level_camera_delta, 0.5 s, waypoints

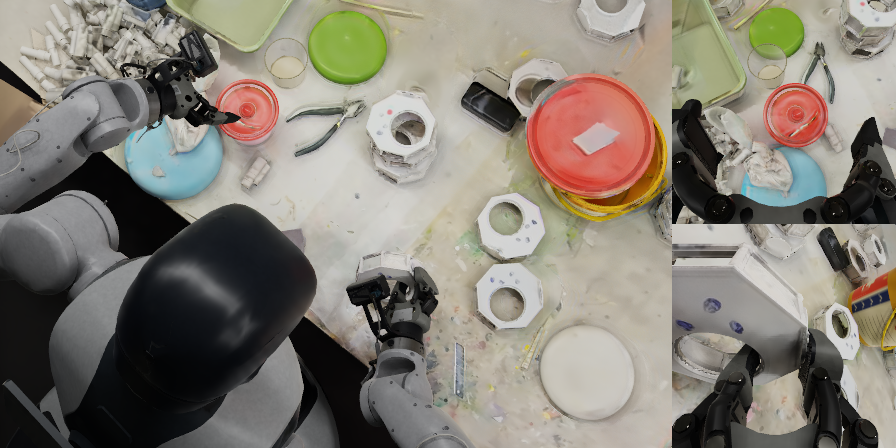R 137 1763 250, 15 45 88, 79 -59 16, 37. L -195 1632 558, 70 59 40, 49 0 -87, 120. Camera 1858, 0 98 19, 100 0 0

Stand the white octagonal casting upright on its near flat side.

R498511493537489488463 L499500500500500500501
